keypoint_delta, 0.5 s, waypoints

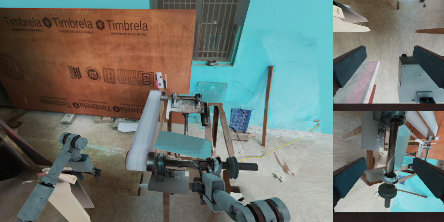R 125 596 343, -11 71 69, -3 -70 71, 78. L -388 767 433, 0 100 4, 100 1 -5, 78. Base. Camera 1541, 0 60 80, 100 0 0

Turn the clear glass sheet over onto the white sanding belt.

R500500500500500500500500500 L500500500 B524506500
